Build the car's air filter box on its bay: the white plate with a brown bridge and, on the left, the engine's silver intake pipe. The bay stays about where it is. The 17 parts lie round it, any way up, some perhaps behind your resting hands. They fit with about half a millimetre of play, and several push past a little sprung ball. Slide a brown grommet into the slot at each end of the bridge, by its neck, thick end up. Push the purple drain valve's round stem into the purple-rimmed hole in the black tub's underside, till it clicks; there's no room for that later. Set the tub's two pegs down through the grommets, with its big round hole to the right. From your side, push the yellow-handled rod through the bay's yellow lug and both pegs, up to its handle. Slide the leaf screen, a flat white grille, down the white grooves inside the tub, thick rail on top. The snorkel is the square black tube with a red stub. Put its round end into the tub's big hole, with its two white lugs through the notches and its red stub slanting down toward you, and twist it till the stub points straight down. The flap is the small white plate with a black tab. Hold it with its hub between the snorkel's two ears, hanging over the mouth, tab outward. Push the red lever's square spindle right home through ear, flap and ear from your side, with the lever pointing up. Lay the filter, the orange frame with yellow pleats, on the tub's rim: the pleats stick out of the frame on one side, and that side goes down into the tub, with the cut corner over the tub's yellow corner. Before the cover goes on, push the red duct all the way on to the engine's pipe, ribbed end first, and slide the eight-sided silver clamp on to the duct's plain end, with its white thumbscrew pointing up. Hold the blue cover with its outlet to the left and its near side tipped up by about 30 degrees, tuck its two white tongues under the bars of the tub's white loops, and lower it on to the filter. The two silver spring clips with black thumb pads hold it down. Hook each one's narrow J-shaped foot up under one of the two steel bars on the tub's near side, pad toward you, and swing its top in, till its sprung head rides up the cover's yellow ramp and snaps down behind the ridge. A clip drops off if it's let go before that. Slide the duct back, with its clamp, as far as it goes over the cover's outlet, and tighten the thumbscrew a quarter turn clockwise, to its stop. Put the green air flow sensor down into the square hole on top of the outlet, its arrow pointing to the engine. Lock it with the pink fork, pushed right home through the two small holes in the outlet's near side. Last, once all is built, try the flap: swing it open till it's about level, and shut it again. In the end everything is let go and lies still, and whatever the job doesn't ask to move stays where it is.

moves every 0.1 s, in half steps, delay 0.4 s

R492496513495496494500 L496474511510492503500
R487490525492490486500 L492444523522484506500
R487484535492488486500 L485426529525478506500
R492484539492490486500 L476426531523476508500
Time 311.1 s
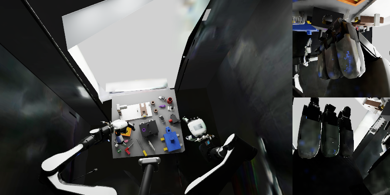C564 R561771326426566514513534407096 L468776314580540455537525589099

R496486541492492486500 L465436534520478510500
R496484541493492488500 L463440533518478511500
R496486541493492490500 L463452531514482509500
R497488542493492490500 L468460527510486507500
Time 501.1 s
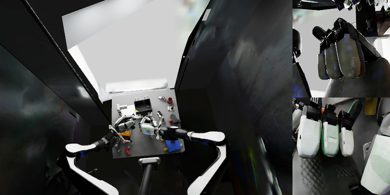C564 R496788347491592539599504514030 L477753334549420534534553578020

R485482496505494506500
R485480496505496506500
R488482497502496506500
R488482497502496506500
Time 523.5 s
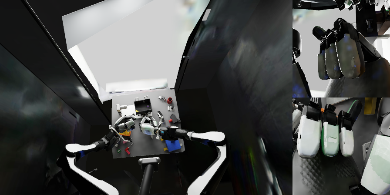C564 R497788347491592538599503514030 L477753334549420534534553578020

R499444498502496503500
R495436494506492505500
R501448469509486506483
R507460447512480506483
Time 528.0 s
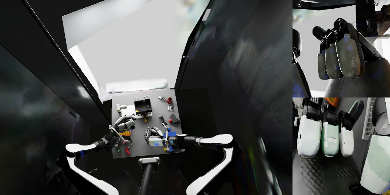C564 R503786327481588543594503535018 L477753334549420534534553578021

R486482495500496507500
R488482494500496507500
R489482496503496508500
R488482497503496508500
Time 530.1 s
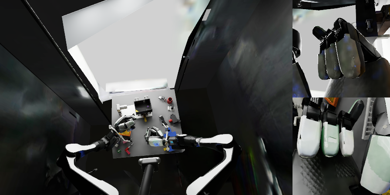C564 R503786327481588544594503535018 L477753334549420534534553578021

R489482496502496506500
R488482494502496506500
R486482495502496506500
R478488501506496511500
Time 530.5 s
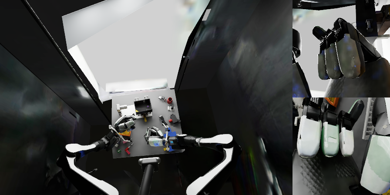C564 R503786327481588543594503535018 L477753334549420534534553578021

R474494505511496514500
R472500503508496514500
R476502501503496510500
R478498501502496509500
R481496502503496508500
R483496500502496506500
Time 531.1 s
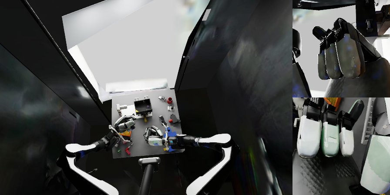C564 R501787329478585547593504536018 L477753334549420534534553578021

R484494499502496506500
R484486499503496508500
R486480498503496508500
R485478496502496509484
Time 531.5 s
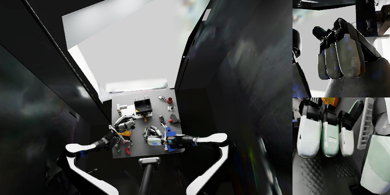C564 R500790330478585547593505536018 L477753334549420534534553578021

R486480495503496508484
R488480497503496508492
R488480497502496506500
R486480495502496506500
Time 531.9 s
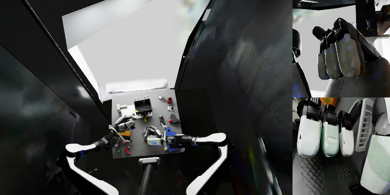C564 R500790331477585547593505536011 L477753334549420534534553578021

R488480497503496508500
R488482497503496508500
R489482496502496506500
R486480495502496506500
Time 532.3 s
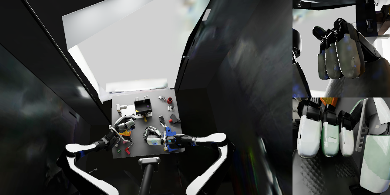C564 R500790331477585547593505536001 L477753334549420534534553578021

R488480497503496508500
R489482496503496508500
R489482496502496506500
R486480495502496506500
R488480497503496508500
R488482497503496508500
R488482497502496506500
R488480497502496506500
R488480497503496508500
R489480496503496508500
R488458497503496508500 L508476497509510498500
R486434501506496511500 L512452493517520500500
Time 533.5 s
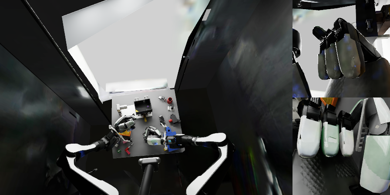C564 R499790331477585547593505536001 L477753334549420534534553578021

R486404495511494514500 L516440491523524500508
R492390489513494518500 L512440493523522500508
R496384475517486522500 L518442491520524500506
R500384470520480523500 L523442488520526500505
R501392464521476524500 L534444485522526499505
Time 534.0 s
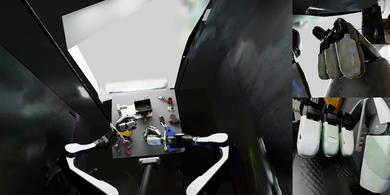C564 R499785331476584548593506537001 L479748332551417524542548577021

R501396462521476524500 L544444482520526497505
R500404460521476524500 L530466490510516497500
R498406461518476524500 L510488497
R498428471512482519500
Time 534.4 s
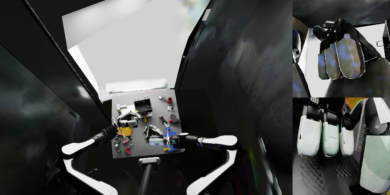C564 R499766326461575553588512547001 L485735329552415501558536573023

R497426480513486520500 L500504500
R496416481515484524500
R494420479515486524500
R497418490514490525500
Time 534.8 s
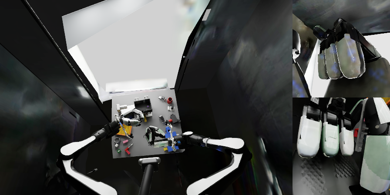C564 R500754321447565555580516558001 L488730327551414493563531571024

R497414500512492526500
R497416502514492525500
R496418508513494528500
R493416508512494529500
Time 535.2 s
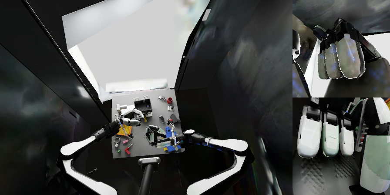C564 R499741319437554556574520565001 L488730327551414493563532571024

R492422506511494527500
R492434503508494524500
R492444503506494521500
R494450502507494520500
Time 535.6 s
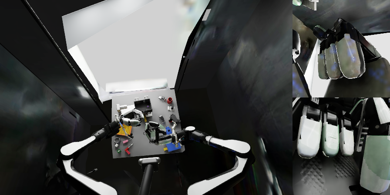C564 R499728322429540558570525567001 L488730327551414493563532571024

R496456498506494518500
R498462497504494515500
R497470492504496512500
R495474494504496509500
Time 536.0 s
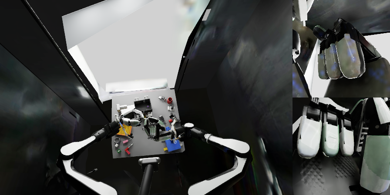C564 R498721325426531559567530568001 L488731327551414493563532571024

R494474495504494509500
R493472498506494511500
R493474498506496511500
R497478492504496509500
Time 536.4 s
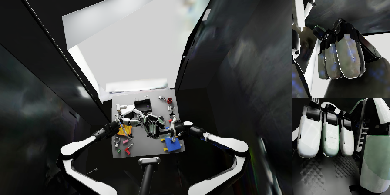C564 R497717326424526559565533569001 L488731327551414493563532571024

R499484488502494506500
R500484487502494506500
R500484487504496505500
R500482487504496505500
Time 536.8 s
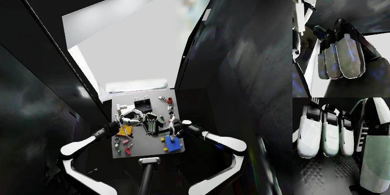C564 R496716328423524560564533569001 L488731327551414493563532571024

R502482486504494505500
R501482484503494508500
R502482486503496508500
R500482487502496506500
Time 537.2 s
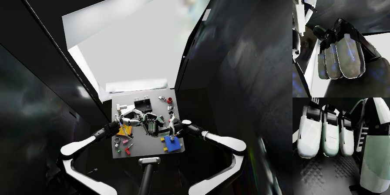C564 R496716329424524560564533569001 L488731327551414493563532571024

R500484487504496505500
R500482487504494505500
R500484487504494505500
R502482486505496506500
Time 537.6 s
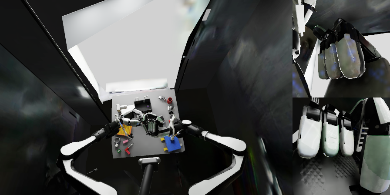C564 R496715328423524560564534569001 L488731327551414493563532571024

R502482486503496508500
R500484487502494506500
R500482487502494506500
R501482484504496505500
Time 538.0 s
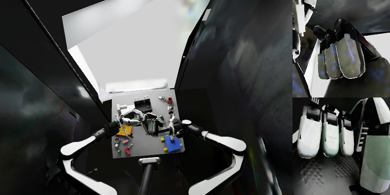C564 R496716329423524560564533569001 L488731327551414493563532571024

R502484486504496505500
R500484487504494505500
R500482487503496508500
R500482487503496508500
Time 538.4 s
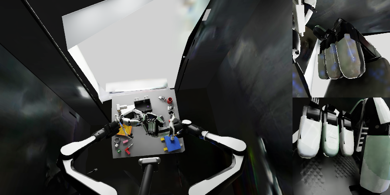C564 R496716328423524559564534569001 L488731327551414493563532571024

R502484486502494506500
R501484484504494505500
R502482486504494505500
R500482487504496505500
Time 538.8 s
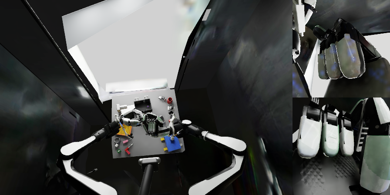C564 R496715329424524560564534569001 L488731327551414493563532571024

R500484487504496505500
R500484487502496506500
R502482486503494508500
R502482486505494506500
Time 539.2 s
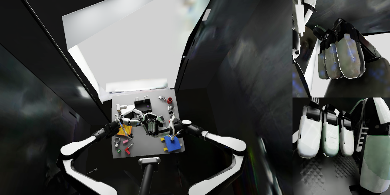C564 R496716328423524559564534569001 L488731327551414493563532571024

R500482487505496506500
R500484487504496505500
R500484487502496506500
R500482487502496506500
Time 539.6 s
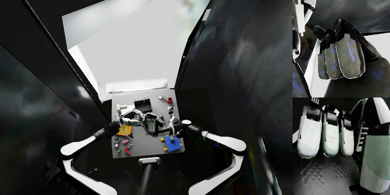C564 R496715328423524559564534569001 L488731327551414493563532571024

R499484486502494506500
R502484486504494505500
R502484486504494505500
R500482487504496505500 L516490498499502496500
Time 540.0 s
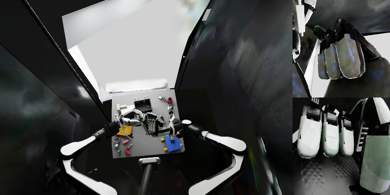C564 R496715329423524560564534569001 L488731327551414493563532571024

R500482487503496508500 L532478496498506491500
R500484487502496506500 L532474493500504493500
R502482486504494505500 L524474492
R502482486504494505500 L518478491
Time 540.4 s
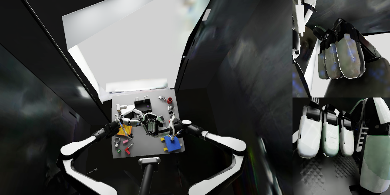C564 R496716328423524559564534569001 L488731328551414493563532571024

R500484487505496506500 L518478491
R500482487503496508500 L512486493
R500482487502494506500 L503494498
R502482486502494506500 L498500501501500502474
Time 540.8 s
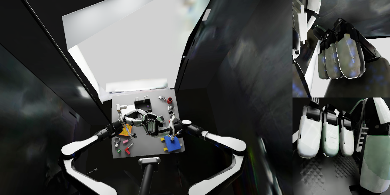C564 R496716328423524559564534569001 L494727326548413492566530569024

R502482486504496505500 L500500500501500502474
R502484486504496505500 L500500500500500500486
R499484486505494506500 L500500500500500500493
R500482487503494508500 L500500500500498500493
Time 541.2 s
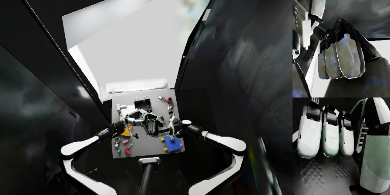C564 R496716328423524559564534569001 L496725326548413492566530569021

R502482486502496506500 L500498500500498500493
R501482484504496505500
R499482486504496505500
R499484486502494506500
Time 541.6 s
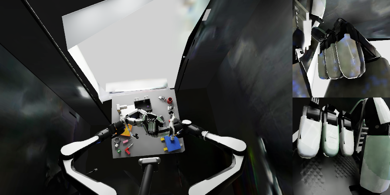C564 R496716329423524559564533569001 L496725325548413492566530569012

R500484487502494506500
R500484487505496506500
R500482487505496506500
R499482486504494505500
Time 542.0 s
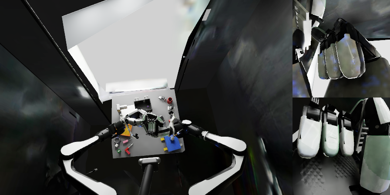C564 R496716328423524560564534569001 L496725325548413492566530569012

R501482484502494506500
R502484486502496506500
R500484487504496505500
R499482486505494506500
R499482486503494508500
R502484486502496506500
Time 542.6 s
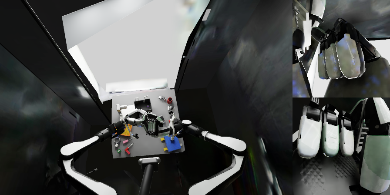C564 R496716329423524560564534569001 L496725326548413492566530569011

R501482484504494505500
R502482486504494505500
R500482487503496508525
R499482486503496508525
R501484484504494505520
R501484484504494505513
R500482487504496505509
R500482487502496506507
R500484487502494506505
R502484486504494505505
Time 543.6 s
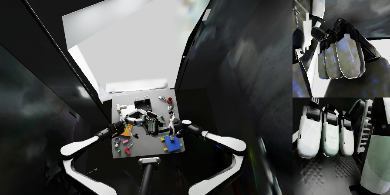C564 R496715329423524560564534569016 L496726326549413492565531569011

R502484486504496505505
R514482479502496506500
R522482473502496506500
R527480472504496505500
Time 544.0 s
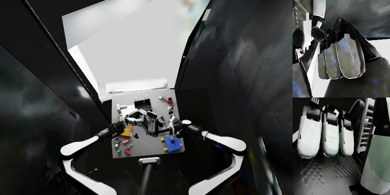C564 R496715328423524559564534569019 L496725326549413492565530569011

R519482478504496505500
R514480479504496505500
R513480478504496505500
R515480476502496506500
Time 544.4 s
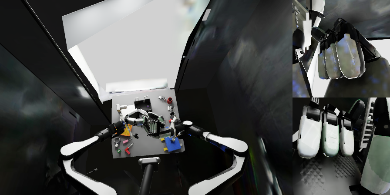C564 R499715326423524559564534569019 L496725326548413492565530569011

R516480478502496506500
R514480479504496505500
R513480480504496505500
R508480484504494505500
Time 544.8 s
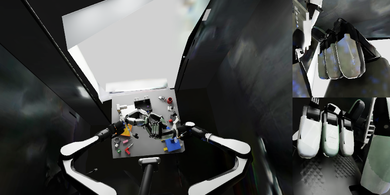C564 R501715325423524560564534569019 L496725326548413492565530569011

R502480486505494506500
R500482487503496508500
R502484489502496506500
R500484487502496506500
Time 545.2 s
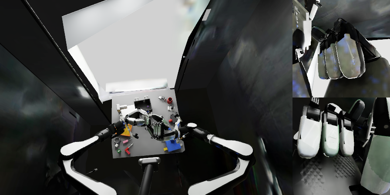C564 R503714324424524560564534569019 L496725326548413492565530569011

R500482487504496505500
R500484487504494505500
R502484486504494505500
R502484486503496508500
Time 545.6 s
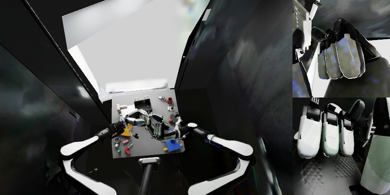C564 R503714324424524560564534569019 L496725326548413492565530569011

R500482487503496508500
R499484486502494506500
R500484487504494505500
R500484487504496505500
R500484487502496506500
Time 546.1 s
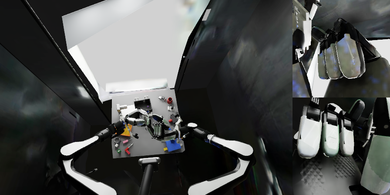C564 R503714324424523560564533569019 L496725326548413492565530569011

R500484487502496506500
R499484486504494505500 L504490515512498499493
R501484484504494505500 L509480531523496500493
R500482487502496506500 L510482533531498504493
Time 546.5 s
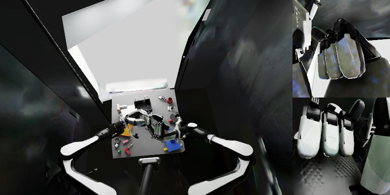C564 R503714324424524560564534569019 L496725326548413492565530569011

R500482487503496508500 L513492520533500507493
R500484487505496506500 L512502509534502512493
R500484487504494505500 L511504504532502513493
R500484487502494506500 L509506506532502513493
R500484487502496506500 L509506506532502513493
